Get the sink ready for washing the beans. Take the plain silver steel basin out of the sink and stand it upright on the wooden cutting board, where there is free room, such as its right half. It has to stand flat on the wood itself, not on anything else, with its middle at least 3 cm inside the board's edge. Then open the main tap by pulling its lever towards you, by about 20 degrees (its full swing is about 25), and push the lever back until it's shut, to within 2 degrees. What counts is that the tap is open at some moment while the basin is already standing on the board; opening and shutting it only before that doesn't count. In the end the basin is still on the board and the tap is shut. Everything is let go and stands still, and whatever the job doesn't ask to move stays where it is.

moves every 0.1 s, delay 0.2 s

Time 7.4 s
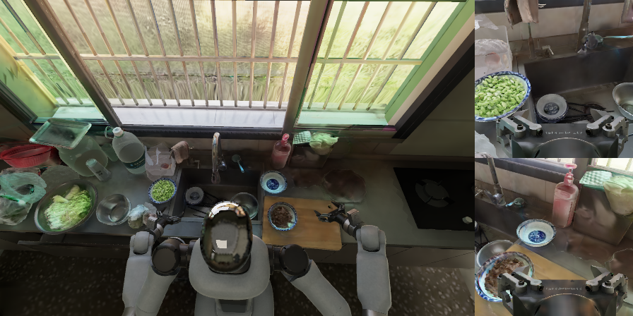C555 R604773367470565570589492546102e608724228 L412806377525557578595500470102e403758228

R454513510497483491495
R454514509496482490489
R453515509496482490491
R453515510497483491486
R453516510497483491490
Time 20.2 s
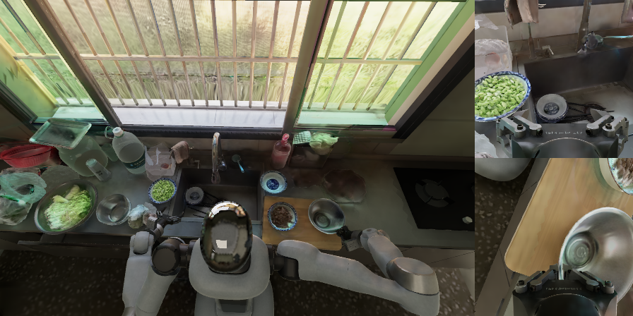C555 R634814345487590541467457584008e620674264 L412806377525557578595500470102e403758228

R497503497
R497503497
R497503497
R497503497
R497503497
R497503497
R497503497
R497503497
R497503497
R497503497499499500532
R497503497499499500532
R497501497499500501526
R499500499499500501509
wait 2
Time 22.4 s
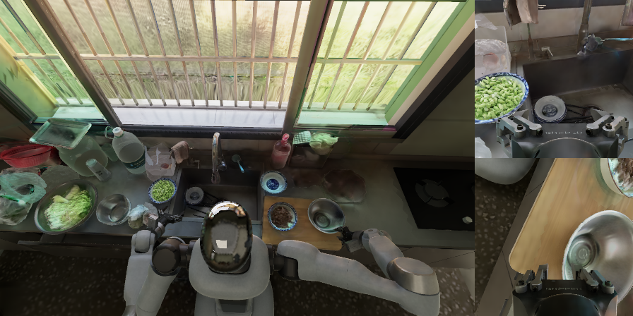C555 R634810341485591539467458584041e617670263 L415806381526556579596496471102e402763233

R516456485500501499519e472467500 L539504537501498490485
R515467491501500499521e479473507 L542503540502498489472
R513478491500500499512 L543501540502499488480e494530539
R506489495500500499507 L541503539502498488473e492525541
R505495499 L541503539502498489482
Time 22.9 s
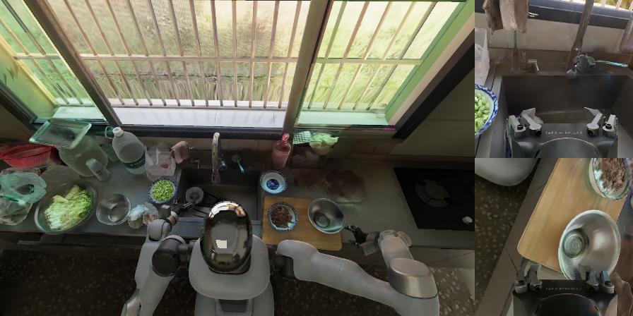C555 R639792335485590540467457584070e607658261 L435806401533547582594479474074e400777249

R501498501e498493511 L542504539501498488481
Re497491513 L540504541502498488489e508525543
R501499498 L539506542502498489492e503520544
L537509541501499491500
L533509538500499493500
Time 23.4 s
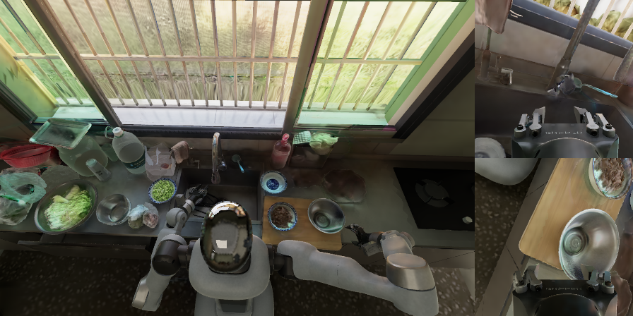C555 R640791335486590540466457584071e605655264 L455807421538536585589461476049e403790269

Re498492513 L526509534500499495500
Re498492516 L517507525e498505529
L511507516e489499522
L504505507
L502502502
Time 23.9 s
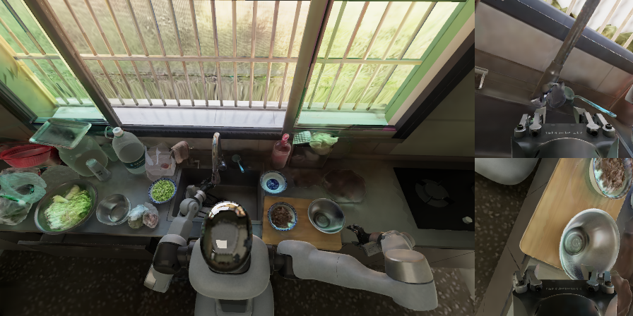C555 R640791335486590540466457584071e605654267 L467810436540532586586455477047e407797285

hold
hold
hold
hold
hold
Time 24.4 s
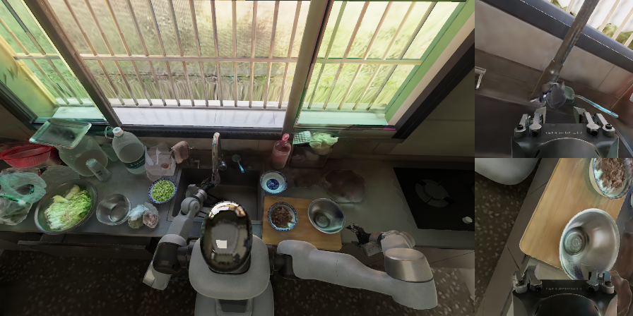C555 R640791335486590540466457584071e605654267 L467810436540533585586455477047e406796287

hold
L501500504
L502500509
L505500517
L507501523e496500528
L507500526e493498531
L505501526
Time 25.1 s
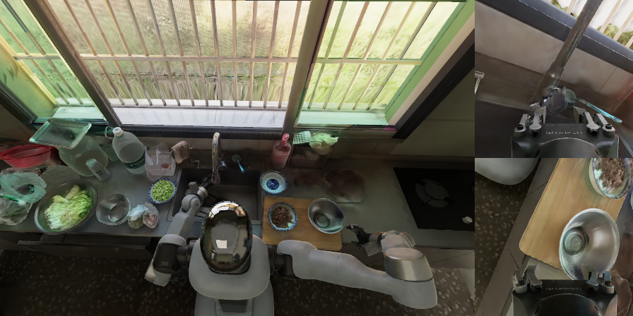C555 R640791335486590540466457584071e605654267 L469810443540532586586454477047e406797293

L505502521
L506504517
L505504511e496497515
L505503506e492495511
L501502503500500501491
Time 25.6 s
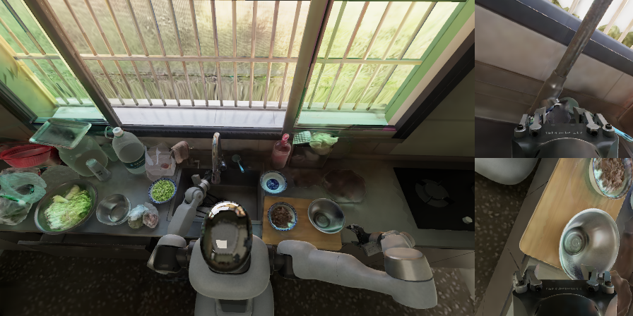C555 R640791335486590540466457584071e605654267 L472810453540532586586454477047e406797304

L501501501500500500491
L500500500500500500482
L500500500500500500482
L500500500500500500482
L500500500500500500482
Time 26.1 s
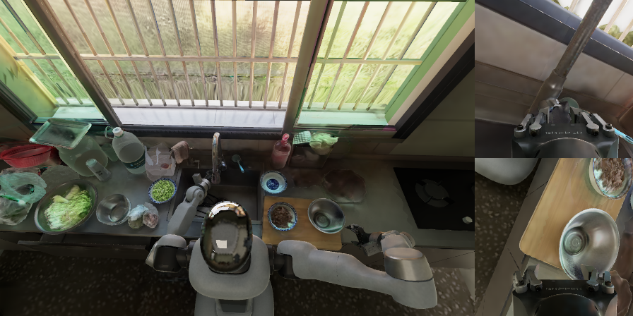C555 R640791335486590540466457584071e605654267 L472810454540533586586455477028e404796306

L499500500500500500483
L499500500500500500491
L499500500500500500491
L499500500500500500491
hold
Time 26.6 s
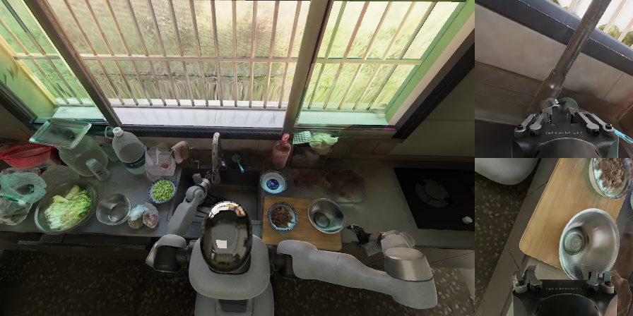C555 R640791335486590540466457584071e605654267 L472810454540533586586455477026e404796306

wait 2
L499501499501500500490
L499501499502500501490
L500502498505500501490
L500503496507500502490
L500504495509500502490
L500505495510500502490
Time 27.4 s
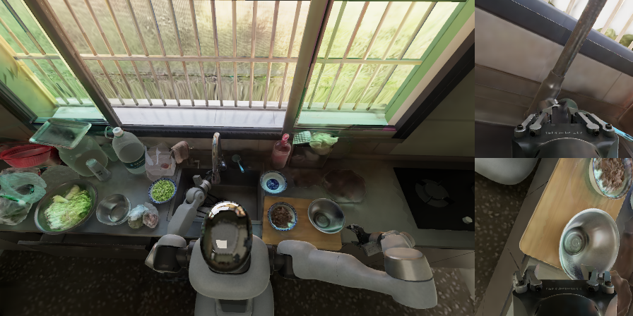C555 R640791335486590540466457584071e605654267 L472811453540527587586457474026e404796304

L500506495510500502490
L500506495511499502490
L500506495511499502490
L500506496509500502490
L500506497507500502490
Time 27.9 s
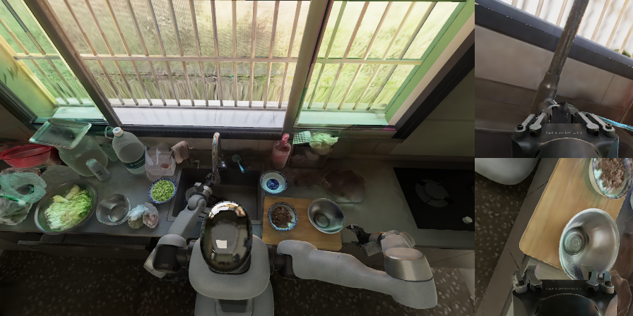C555 R640791335486590540466457584071e605654267 L473812451539511591588467466026e403796300

L500505497506500501490
L500505498504500500490
L499504498
L499504499
L500504499
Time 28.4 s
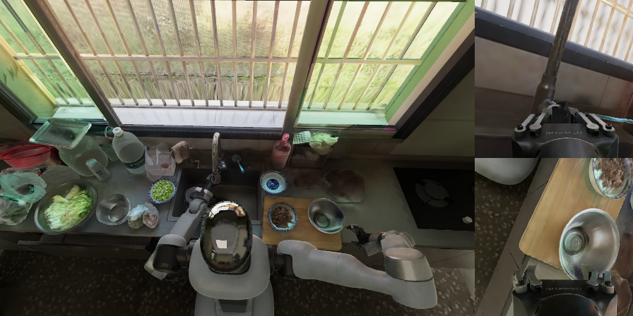C555 R640791335486590540466457584071e605654267 L473813451539502592588472463026e404796299

L500504499
L499504499
L500504499
L500503499
L500503499
L500503499
L500503499
L500503499
L500503499
L500503499
L500503499
L499502500
L499500502498499500490
L499498502496499500490
L499496503495500499490
L499495503493500499490
L499494504492500499490
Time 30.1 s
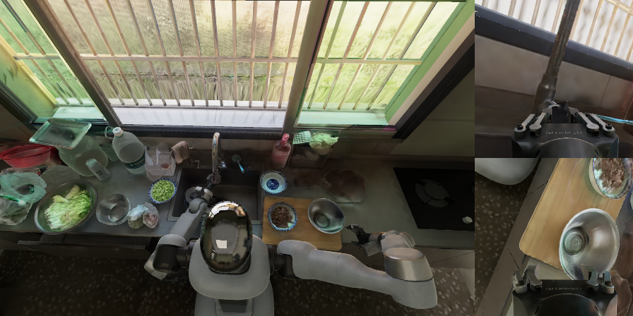C555 R640791335486590540466457584071e605654267 L473812451539506592588470464026e404796299

L498494505490500498490
L498494505489500497490
L498494505489499498490
L498494506489499498490
L498495505491499498490
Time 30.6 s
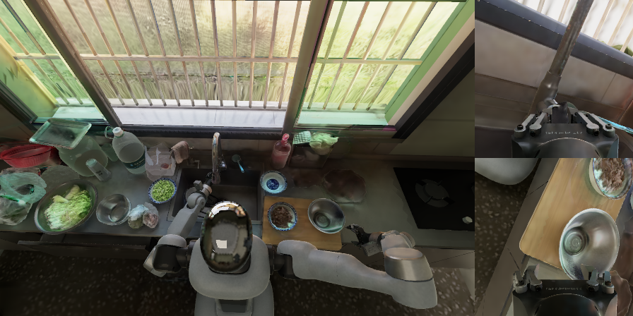C555 R640791335486590540466457584071e605654267 L472811452540522589587460471026e403796302

L498496505493500499490
L498496504495500499490
L498497504496499500490
L499497504
L499496504e493496506
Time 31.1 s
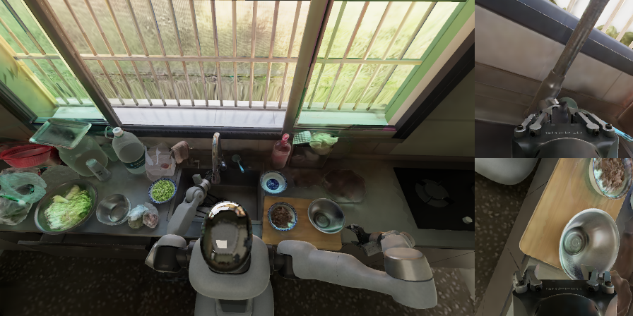C555 R640791335486590540466457584071e605654267 L472810453541533585586455476026e403795306

L499496504e490494506
L499496504
L498496504
L498495504
L498495504
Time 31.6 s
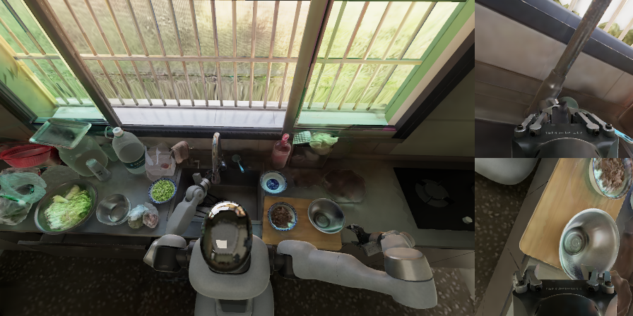C555 R640791335486590540466457584071e605654267 L472810454541534585586455477026e402794308

L498495504e494497505
L498495504e495497504
L498495504
L498495504
L498495504
L498495504
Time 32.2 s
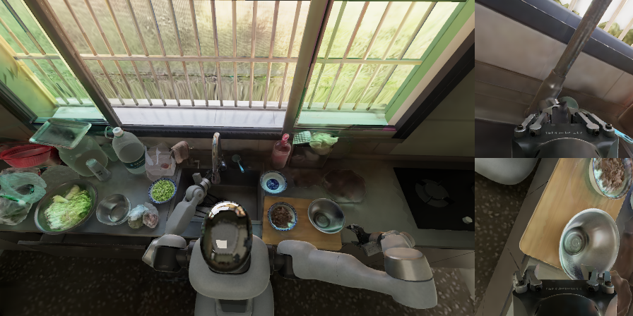C555 R640791335486590540466457584071e605654267 L472810454541534585586455477026e400794308

L498495504
L498495504
L498495504
L498495504
L498495504
L498495504
L498495504502499500521
L498495504502499500521
L500497503501500500517
L503499500500501500505
L503500499
L503500499
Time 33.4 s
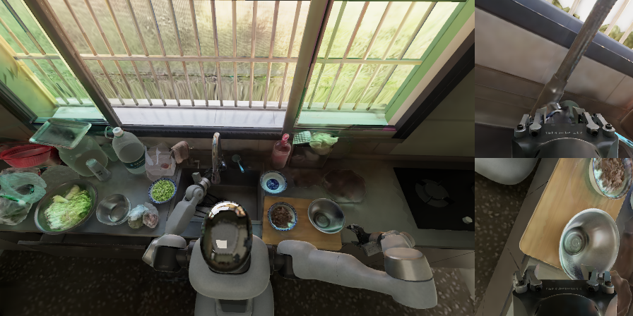C555 R640791335486590540466457584071e605654267 L471809455539533586587455477046e400794308

L502500499
L500500493
L498501487
L493502473
L490501462
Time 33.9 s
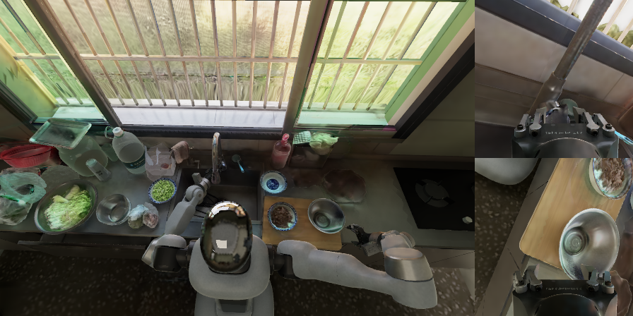C555 R640791335486590540466457584071e605654267 L471810452540533585586455477046e399793305

L489499458
L488494459
L489492471
L493492481
L496493492
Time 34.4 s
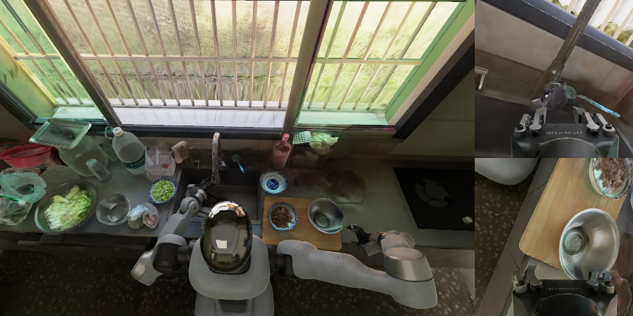C555 R640791335486590540466457584071e605654267 L466810434540534585586455477046e392790291

L498497497
hold
hold
L498499501
L498499501
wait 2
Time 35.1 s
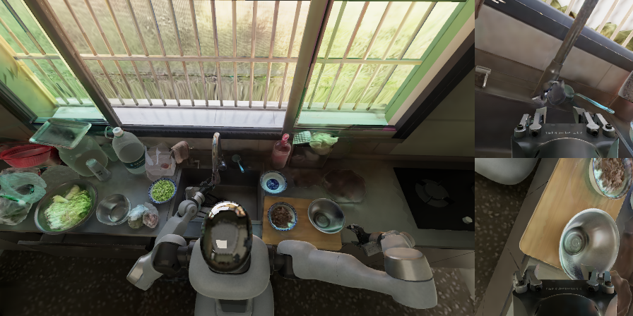C555 R640791335486590540466457584071e605654267 L465808432540533585586455477046e390788287

hold
hold
hold
hold
hold
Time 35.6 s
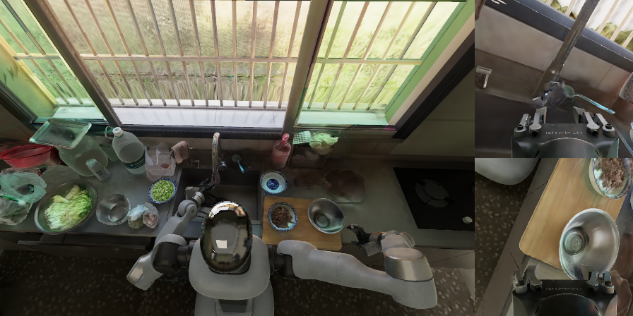C555 R640791335486590540466457584071e605654267 L465808432540533585586455477046e390788287

hold
hold
hold
hold
hold
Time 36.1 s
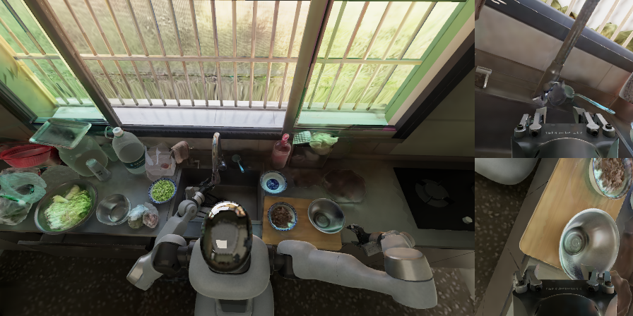C555 R640791335486590540466457584071e605654267 L465808432540533585586455477046e390788287

hold
hold
hold
hold
hold
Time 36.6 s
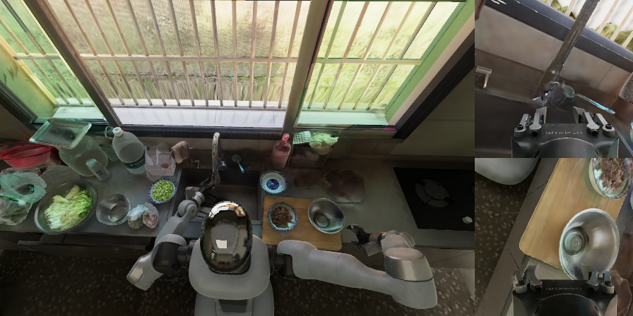C555 R640791335486590540466457584071e605654267 L465808432540533585586455477046e390788287

done
